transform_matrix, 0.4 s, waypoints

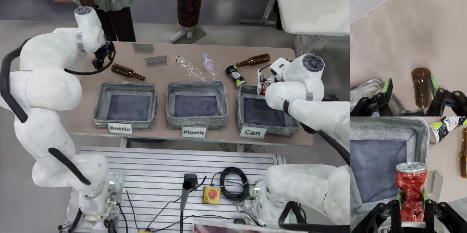R 431 -393 130, 31 0 -95, 95 -2 31, 40. L 590 425 74, 0 0 -100, 92 -38 0, 75. Camera -178 29 1046, 44 2 -90, 4 -100 0
right matrix: 0.018 0.951 0.308 0.431 1.000 -0.019 -0.002 -0.393 0.004 0.308 -0.951 0.130; gripper: 0.040
left matrix: 0.381 0.924 0.002 0.590 0.924 -0.381 0.001 0.425 0.002 0.002 -1.000 0.074; gripper: 0.075

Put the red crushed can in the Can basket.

right matrix: 0.048 0.951 0.304 0.422 0.999 -0.046 -0.014 -0.393 0.001 0.305 -0.953 0.083; gripper: 0.022
left matrix: 0.360 0.933 0.003 0.586 0.933 -0.360 0.000 0.365 0.001 0.002 -1.000 0.074; gripper: 0.076
